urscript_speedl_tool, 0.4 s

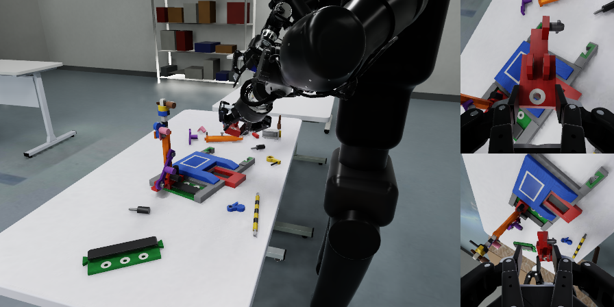R 35 217 992, -44 75 -49, 88 47 -7, 42. L 10 294 842, -34 66 67, 93 35 13, 41. Camera 470, 0 40 92, 100 0 0

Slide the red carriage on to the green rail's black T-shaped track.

speedl(in_tool([-0.055, 0.001, 0.031, -0.07, -0.04, 0.10]), a=5) # right
rq_move(133) # right
speedl(in_tool([0.084, -0.008, 0.030, -0.13, 0.05, 0.29]), a=5) # left
rq_move(255) # left
